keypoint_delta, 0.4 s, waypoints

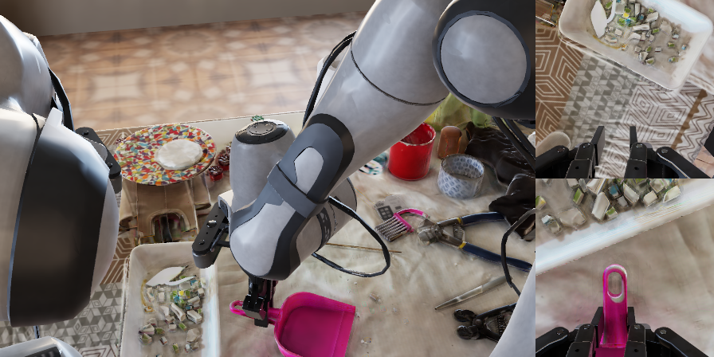R -6 850 701, 0 100 -2, 28 2 96, 27. L -295 704 676, 0 100 0, 53 0 -85, 30. Camera 887, 0 63 77, 100 0 0

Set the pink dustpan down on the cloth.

R496507504508501531492499480 L500500501502499495499499504
